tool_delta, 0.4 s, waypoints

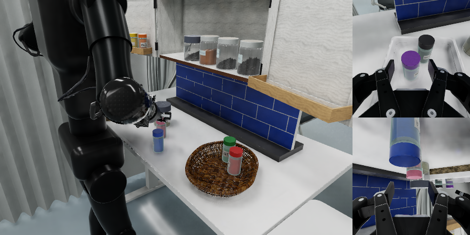R -73 398 873, 16 58 80, -98 -1 20, 62. L -270 398 1278, 83 50 25, 29 0 -96, 63. Camera 519, 0 41 91, 100 0 0

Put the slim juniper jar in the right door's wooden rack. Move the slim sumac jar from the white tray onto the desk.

R544497453512503509501 L501500500500500500500
